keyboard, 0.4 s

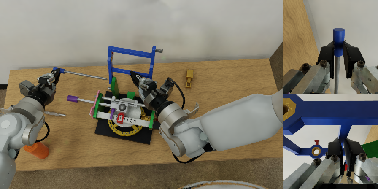R -31 798 433, -57 20 80, -5 96 -27, 10. L -290 840 464, 18 46 87, 10 -89 45, 16. Camera 1214, 0 91 41, 100 0 0

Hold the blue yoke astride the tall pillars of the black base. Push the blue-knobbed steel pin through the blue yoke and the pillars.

R> a1 f10 s3 x10 L> x16
